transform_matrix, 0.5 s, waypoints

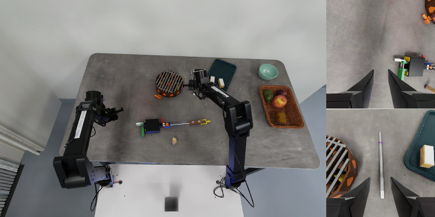R 552 -162 79, 66 4 -75, 2 -100 -4, 35. L 286 282 140, 32 -26 -91, 19 -93 33, 22. Camera -126 47 979, 49 -1 -87, 1 -100 2
right matrix: 0.754 0.021 0.657 0.552 -0.010 -0.999 0.043 -0.162 0.657 -0.039 -0.753 0.079; gripper: 0.035
left matrix: 0.928 0.187 0.322 0.286 0.275 -0.926 -0.257 0.282 0.250 0.327 -0.911 0.140; gripper: 0.022

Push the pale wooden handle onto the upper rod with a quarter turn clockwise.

right matrix: 0.742 0.035 0.670 0.564 0.020 -0.999 0.031 -0.166 0.670 -0.010 -0.742 0.039; gripper: 0.034
left matrix: 0.928 0.186 0.322 0.286 0.275 -0.927 -0.257 0.283 0.250 0.327 -0.911 0.140; gripper: 0.023
